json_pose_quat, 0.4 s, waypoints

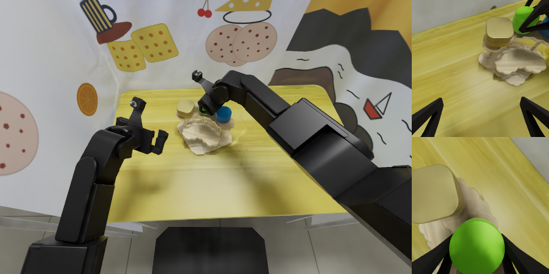R 662 23 141, 28 39 -88, 82 -57 0, 55. L 519 193 189, 67 -24 -71, -34 -94 0, 98. Base. Camera 219 22 668, 50 0 -86, 1 -100 0
{"right": {"position": [0.662, 0.023, 0.141], "rotation": [0.112, -0.860, -0.448, -0.219], "gripper": 0.055}, "left": {"position": [0.519, 0.193, 0.189], "rotation": [0.066, 0.910, -0.160, 0.378], "gripper": 0.098}, "base": [0.000, 0.000, 0.000]}

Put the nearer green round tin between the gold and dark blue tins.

{"right": {"position": [0.660, 0.023, 0.136], "rotation": [0.111, -0.861, -0.448, -0.214], "gripper": 0.050}, "left": {"position": [0.519, 0.193, 0.190], "gripper": 0.100}}
